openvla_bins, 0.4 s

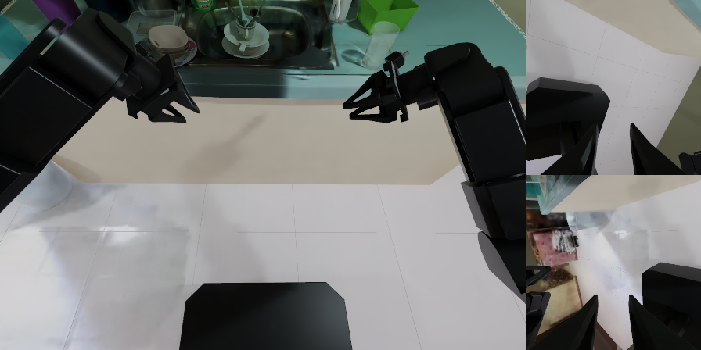R 186 -136 487, -76 20 61, 62 47 62, 31. L -144 -119 448, 43 29 85, 83 -50 -25, 32. Base. Camera 511, 1 -49 -87

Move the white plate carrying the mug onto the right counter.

128 128 128 128 128 128 81 128 128 128 128 128 128 82 144 131 128
